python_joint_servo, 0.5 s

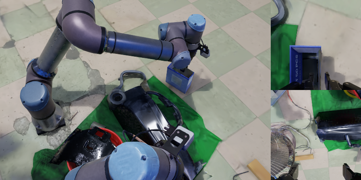R joints 76 -127 112 -104 -82 -12, 371 -240 441, 51 2 -86, -2 100 1, 88. L joints 75 -54 75 -111 -90 48, 724 273 114, 0 0 -100, 89 46 0, 24. Camera 175 -364 1121, 22 51 -83, 92 -39 0
right.servo_j([1.331, -2.215, 1.963, -1.822, -1.433, -0.209])
right.gripper.move(0.088)
left.servo_j([1.308, -0.950, 1.317, -1.937, -1.562, 0.846])
left.gripper.move(0.024)

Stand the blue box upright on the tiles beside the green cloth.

left.servo_j([1.310, -0.946, 1.333, -1.955, -1.562, 0.848])
